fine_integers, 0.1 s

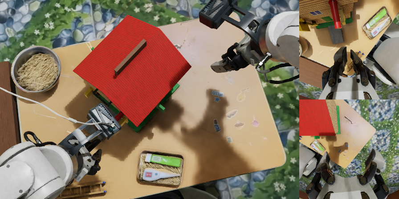R 429 -200 232, 32 27 -91, 65 -76 0, 112. L 278 112 110, 24 -36 -90, -84 -54 -1, 9. Camera 164 8 949, 25 -4 -97, -14 -99 0
42949,-20022,23229,-27501,-10174,-6019,11241,27827,11230,10994,25266,-13886,5800,867

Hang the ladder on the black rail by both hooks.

42948,-20022,23228,-27504,-10181,-6029,11236,24288,14434,8975,24068,-17438,3673,3134
